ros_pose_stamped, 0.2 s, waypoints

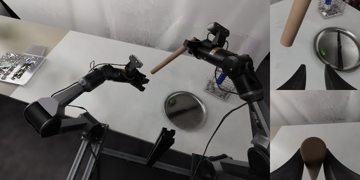R 351 -53 435, 72 58 -38, 37 -79 -50, 26. L 251 99 269, 53 -63 -57, -70 -70 12, 25. Camera -183 20 833, 53 16 -83, 30 -95 1
right_pose: {position: {x: 0.3507, y: -0.0529, z: 0.4352}, orientation: {x: -0.831, y: -0.046, z: -0.451, w: 0.323}}
right_gripper: {position: 0.0257}
left_pose: {position: {x: 0.2509, y: 0.0987, z: 0.2690}, orientation: {x: 0.829, y: -0.316, z: 0.404, w: 0.225}}
left_gripper: {position: 0.0249}

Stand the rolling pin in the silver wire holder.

right_pose: {position: {x: 0.3841, y: -0.1085, z: 0.4493}, orientation: {x: -0.842, y: -0.036, z: -0.463, w: 0.275}}
right_gripper: {position: 0.0000}
left_pose: {position: {x: 0.2632, y: 0.0760, z: 0.2398}, orientation: {x: 0.871, y: -0.240, z: 0.335, w: 0.266}}
left_gripper: {position: 0.0239}
